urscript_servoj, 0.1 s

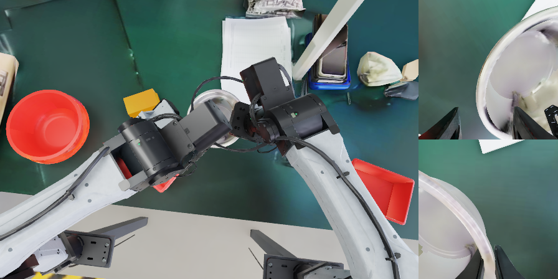R joints 29 104 96 -65 -7 38, 342 -96 177, 19 24 -95, -11 -96 -26, 9. L joints -50 106 102 -66 -9 -99, 293 1 198, 34 -16 -93, 71 -61 36, 42. Camera 176 -39 750, 21 2 -98, 11 -99 0
servoj([0.5044, 1.8127, 1.6705, -1.1382, -0.1212, 0.6610]) # right
rq_move(232) # right
servoj([-0.8723, 1.8521, 1.7889, -1.1552, -0.1568, -1.7266]) # left
rq_move(147) # left

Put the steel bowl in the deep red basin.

rq_move(255) # right
servoj([-0.8538, 1.8596, 1.7367, -1.1078, -0.1522, -1.7059]) # left
rq_move(144) # left
